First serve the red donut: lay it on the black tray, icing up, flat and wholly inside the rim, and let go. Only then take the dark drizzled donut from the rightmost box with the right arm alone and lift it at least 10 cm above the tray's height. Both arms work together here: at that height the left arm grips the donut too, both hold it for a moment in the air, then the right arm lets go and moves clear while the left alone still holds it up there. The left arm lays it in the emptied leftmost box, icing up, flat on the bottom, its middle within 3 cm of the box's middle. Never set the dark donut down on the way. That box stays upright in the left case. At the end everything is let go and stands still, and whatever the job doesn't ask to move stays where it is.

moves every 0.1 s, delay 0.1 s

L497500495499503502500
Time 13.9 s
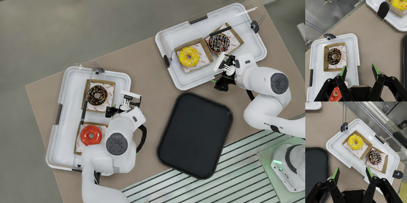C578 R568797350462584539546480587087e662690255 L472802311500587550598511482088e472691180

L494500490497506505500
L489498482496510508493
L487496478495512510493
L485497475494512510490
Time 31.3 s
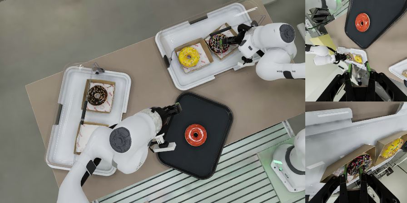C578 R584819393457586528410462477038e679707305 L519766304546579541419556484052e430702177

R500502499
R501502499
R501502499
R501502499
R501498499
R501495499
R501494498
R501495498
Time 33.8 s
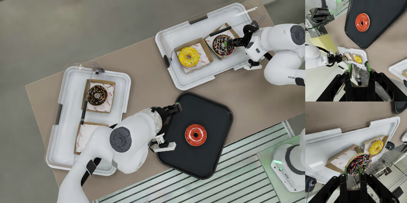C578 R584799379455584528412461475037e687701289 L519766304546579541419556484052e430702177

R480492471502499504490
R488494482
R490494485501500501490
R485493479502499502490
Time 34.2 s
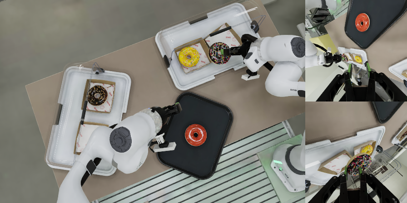C578 R577796370451582529413458473037e688699284 L519766304546579541419556484052e430702177

R477491470502498504490
R489496482
R490496485502500502490
R484493479502500502490
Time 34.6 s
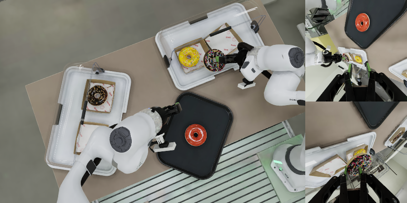C578 R572794363447580530416456470036e687698281 L519766304546579541419556484052e430702177

R477493469502499503490
R488496483
R489495485502500502490
R485493479502499503490
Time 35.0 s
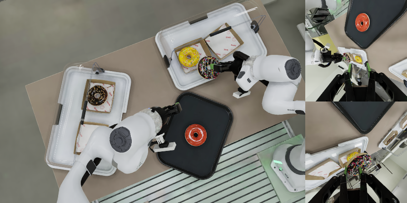C578 R565791354444577531418454468036e684696277 L519766304546579541419556484052e430702177

R477492469502498504490
R488497484
R489495485501500502490
R484493478502499503490
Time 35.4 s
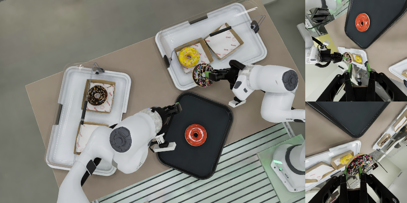C578 R558788345441574531420451465036e681694273 L519766304546579541419556484052e430702177

R477492469502499503490
R487498484
R488495485501500502490
R484492479502499504490
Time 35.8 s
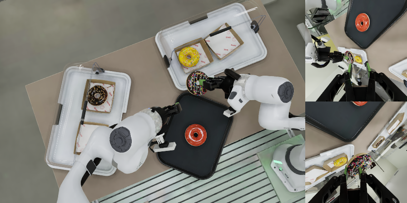C578 R551785336438571532422449462036e677692269 L519766304546579541419556484052e430702177

R478492469502498504490
R487498483
R488495486501500502490
R487493483501500503490
